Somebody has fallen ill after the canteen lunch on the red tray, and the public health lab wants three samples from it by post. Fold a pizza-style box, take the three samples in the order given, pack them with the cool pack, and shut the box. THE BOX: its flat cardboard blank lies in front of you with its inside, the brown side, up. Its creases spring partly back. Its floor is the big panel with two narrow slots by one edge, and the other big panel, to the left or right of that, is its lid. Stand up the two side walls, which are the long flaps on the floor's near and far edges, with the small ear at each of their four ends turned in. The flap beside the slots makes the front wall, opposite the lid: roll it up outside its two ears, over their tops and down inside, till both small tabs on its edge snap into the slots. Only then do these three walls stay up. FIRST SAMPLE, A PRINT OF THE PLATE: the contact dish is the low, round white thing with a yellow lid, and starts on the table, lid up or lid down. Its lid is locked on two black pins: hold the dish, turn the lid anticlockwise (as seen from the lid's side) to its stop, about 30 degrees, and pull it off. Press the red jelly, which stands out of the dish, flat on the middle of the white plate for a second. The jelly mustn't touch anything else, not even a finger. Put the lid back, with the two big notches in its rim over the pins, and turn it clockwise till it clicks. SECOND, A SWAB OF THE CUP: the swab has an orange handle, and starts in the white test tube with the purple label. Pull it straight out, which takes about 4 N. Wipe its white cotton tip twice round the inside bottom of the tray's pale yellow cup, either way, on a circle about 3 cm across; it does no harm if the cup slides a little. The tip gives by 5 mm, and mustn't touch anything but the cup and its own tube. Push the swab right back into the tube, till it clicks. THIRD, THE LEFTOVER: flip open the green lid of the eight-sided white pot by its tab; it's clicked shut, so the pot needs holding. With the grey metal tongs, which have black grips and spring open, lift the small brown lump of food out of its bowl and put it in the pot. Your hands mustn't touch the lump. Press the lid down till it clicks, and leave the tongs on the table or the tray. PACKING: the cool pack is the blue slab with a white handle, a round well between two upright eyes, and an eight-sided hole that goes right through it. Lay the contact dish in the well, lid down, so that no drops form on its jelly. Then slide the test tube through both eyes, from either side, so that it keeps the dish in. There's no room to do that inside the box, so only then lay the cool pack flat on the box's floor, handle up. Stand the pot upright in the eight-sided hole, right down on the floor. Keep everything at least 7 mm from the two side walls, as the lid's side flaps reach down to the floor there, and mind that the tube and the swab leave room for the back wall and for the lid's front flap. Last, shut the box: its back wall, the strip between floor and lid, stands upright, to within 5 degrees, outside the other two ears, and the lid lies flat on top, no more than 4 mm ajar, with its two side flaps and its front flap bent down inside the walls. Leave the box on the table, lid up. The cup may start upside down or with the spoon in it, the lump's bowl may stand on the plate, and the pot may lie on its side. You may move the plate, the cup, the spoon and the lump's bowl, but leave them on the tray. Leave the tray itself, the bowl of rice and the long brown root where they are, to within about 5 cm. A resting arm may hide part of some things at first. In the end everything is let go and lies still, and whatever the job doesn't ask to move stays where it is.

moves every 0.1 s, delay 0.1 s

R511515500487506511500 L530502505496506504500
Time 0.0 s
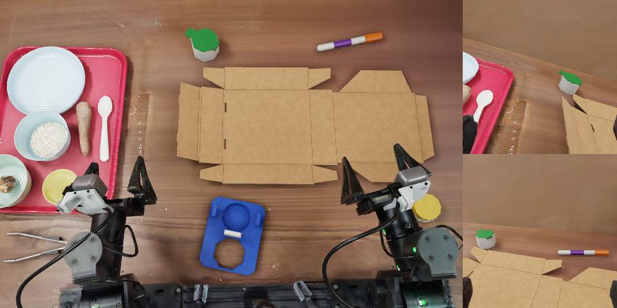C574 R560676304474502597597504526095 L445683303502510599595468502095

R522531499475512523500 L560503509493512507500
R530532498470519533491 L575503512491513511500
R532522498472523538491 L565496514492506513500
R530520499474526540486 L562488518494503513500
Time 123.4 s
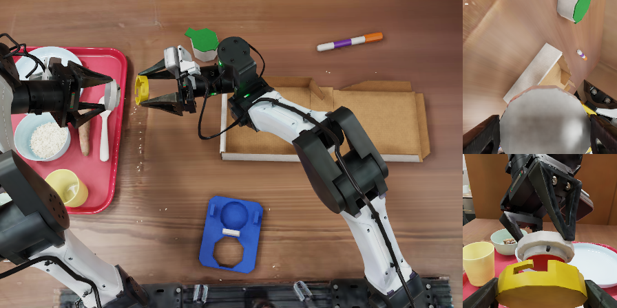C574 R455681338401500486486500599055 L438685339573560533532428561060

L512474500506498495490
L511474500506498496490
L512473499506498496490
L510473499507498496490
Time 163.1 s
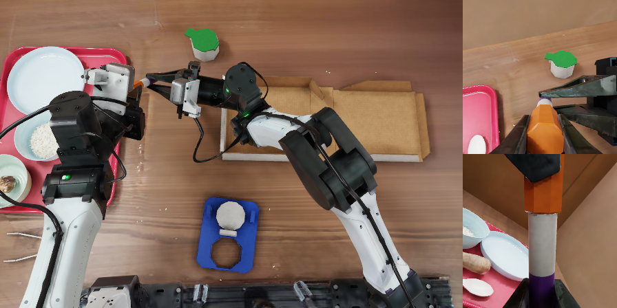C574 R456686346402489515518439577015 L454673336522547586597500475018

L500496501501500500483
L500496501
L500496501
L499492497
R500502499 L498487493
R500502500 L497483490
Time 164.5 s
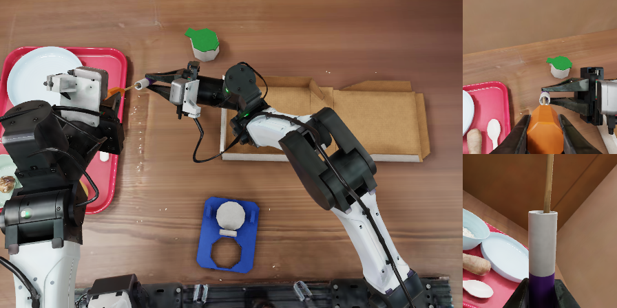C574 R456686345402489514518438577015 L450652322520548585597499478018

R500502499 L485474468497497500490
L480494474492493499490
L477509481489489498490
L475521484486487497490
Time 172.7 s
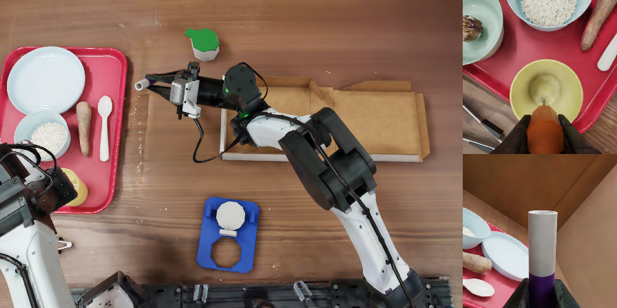C574 R456687345402489514518439577015 L412694294476590537584500554018

L506498514501496500490
L499498516501496501490
L493496518501497501490
L488495518502498501490
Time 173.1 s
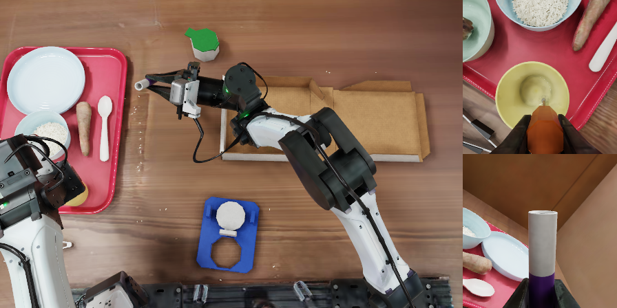C574 R456687345402489514518439577015 L414694297476590536584501555018

L485494516503499501490
L483497510
L481497505
L483497499
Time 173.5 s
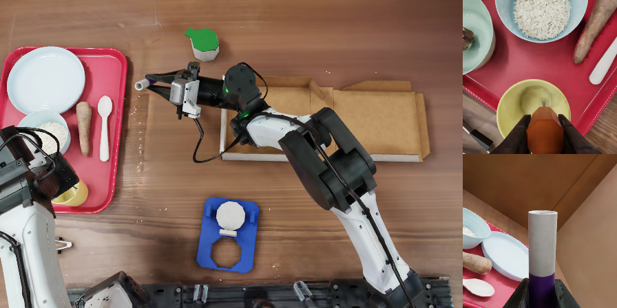C574 R456687345402489514518439577015 L411694300477590537582498557018

L484497494
L489497489499502503490
L493497486499502504490
L499497484499501504490
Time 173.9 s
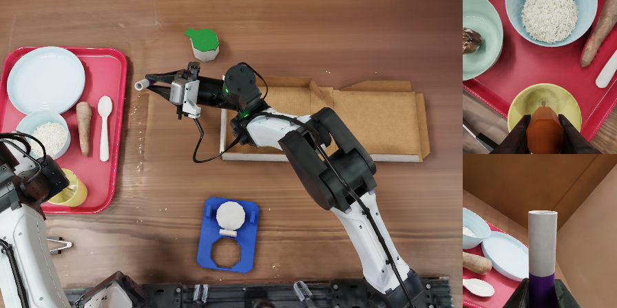C574 R456687345402489514518439577015 L408694298478590538582497556018

L506497485499501503490
L511497490499501503490
L513497494
L514498499
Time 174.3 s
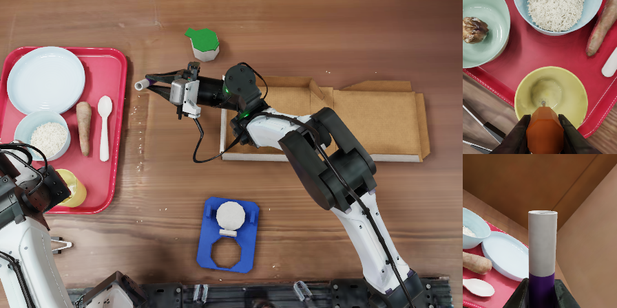C574 R456687345402489514518439577015 L409694294477590537583499556018

L514497504
L510497509
L507497512501497501490
L502498515501497500490
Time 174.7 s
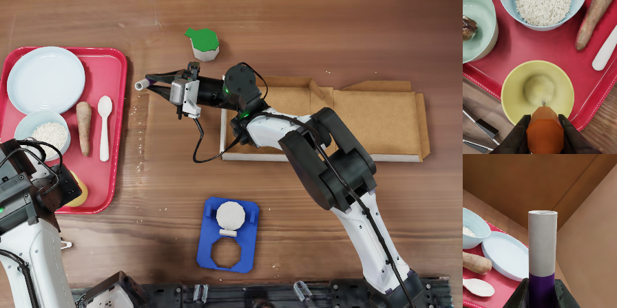C574 R456687345402489514518439577015 L414694295476590537584500554018

L497497518502497500490
L491495519502498501490
L487495519503499501490
L484496513
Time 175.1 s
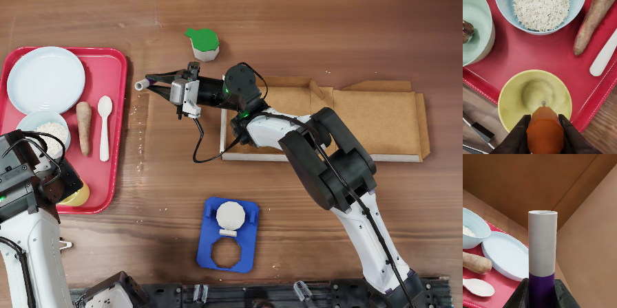C574 R456687345402489514518439577015 L413694298476590535583501555018

L483497508
L483497501
L483497497
L487497492500501503490
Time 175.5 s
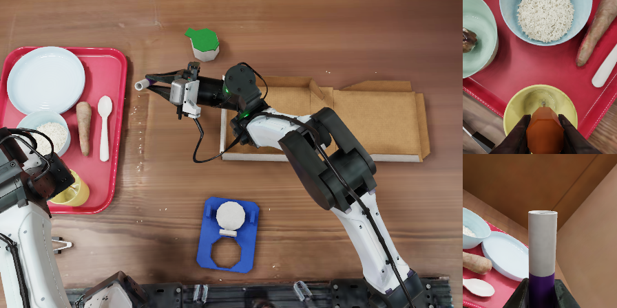C574 R456687345402489514518439577015 L409694299477590538582497557018

L490497488499502503490
L495497485499501504490
L502497484499502504490
L510497487499502503490
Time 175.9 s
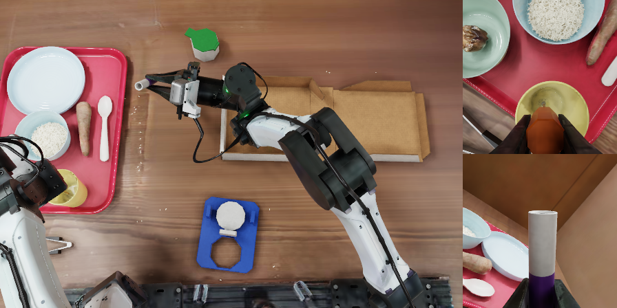C574 R456687345402489514518439577015 L407694296477590537582498557018

L512497491
L514497497
L515497503
L513498508
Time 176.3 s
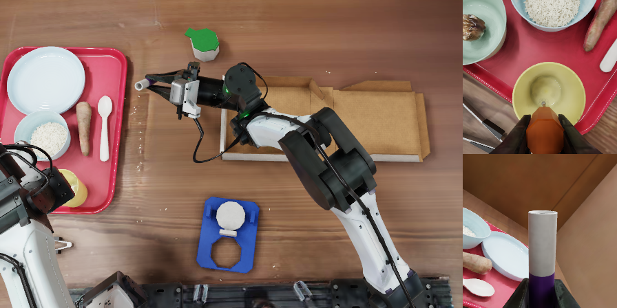C574 R456687345402489514518439577015 L411694294477590537584500554018

L509498511501497501490
L504498513501497501490
L499498516501497501490
L493496518502497501490
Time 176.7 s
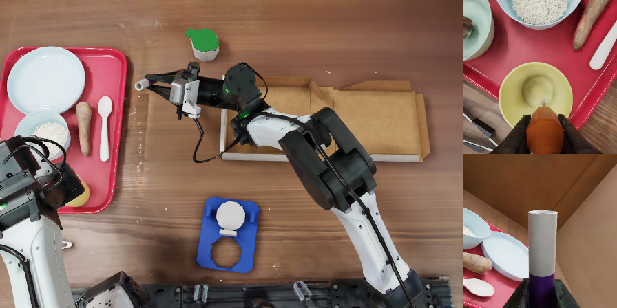C574 R456687345402489514518439577015 L415694296476590536584501554018

L488495520503498501490
L485495516503498501490
L483496510
L482497503
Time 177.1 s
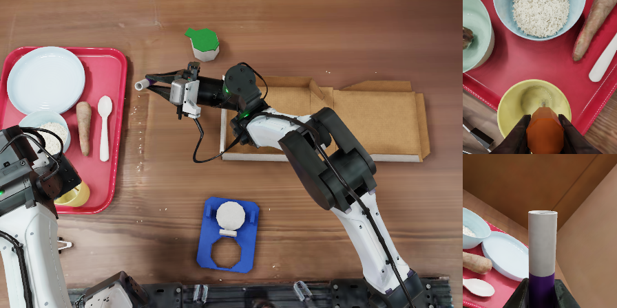C574 R456687345402489514518439577015 L412694300476590536583500556018

L482497499
L485497495500502503490
L489497493500502503490
L490497491499502504490
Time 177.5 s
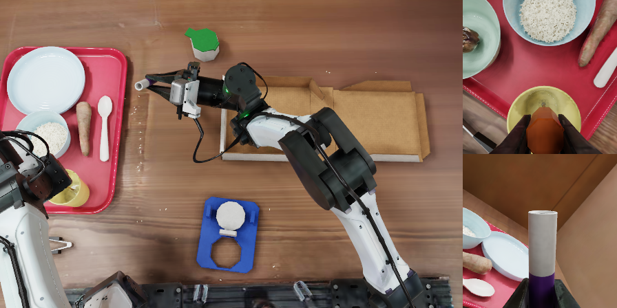C574 R456687345402489514518439577015 L409694299478590538582496557018

L492497493499501504490
L496497492499501504490
L500497491499501503490
L501497489499501503490
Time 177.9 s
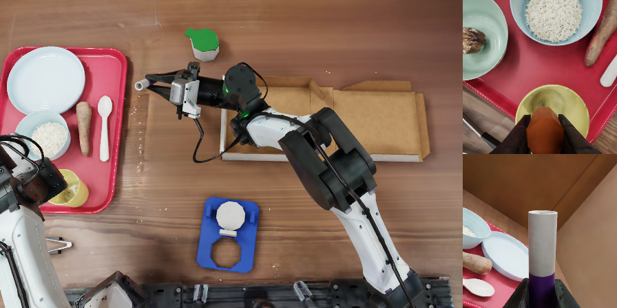C574 R456687345402489514518439577015 L407694297477590538583498556018

L502498490
L501498493
L499497496
L499498497
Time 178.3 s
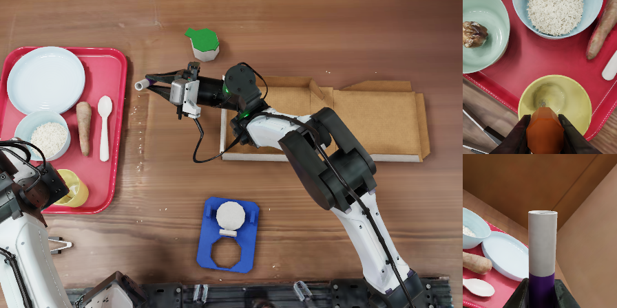C574 R456687345402489514518439577015 L408694295477590537583498556018

L499498497
L499498497
L499497497
L498498498
L498499499
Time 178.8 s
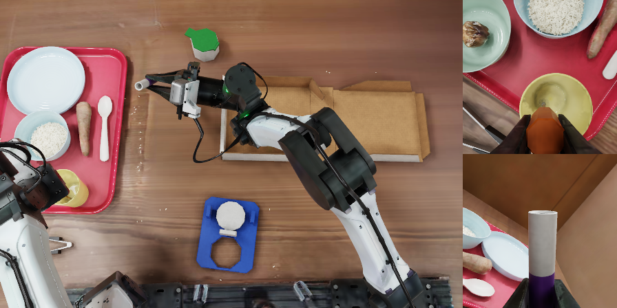C574 R456687345402489514518439577015 L408694295476590537583499555018

hold
hold
hold
hold
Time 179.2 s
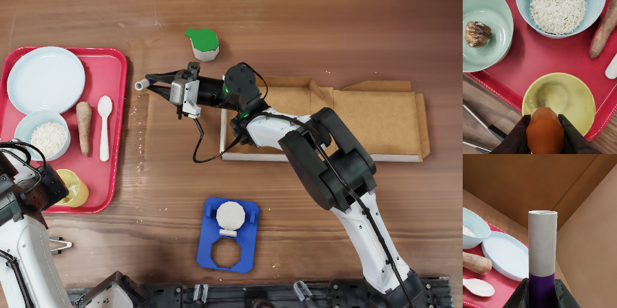C574 R456687345402489514518439577015 L408694294475590537583500555018

hold
L506499501
L512499501
L515499504
L517500508
L513500512
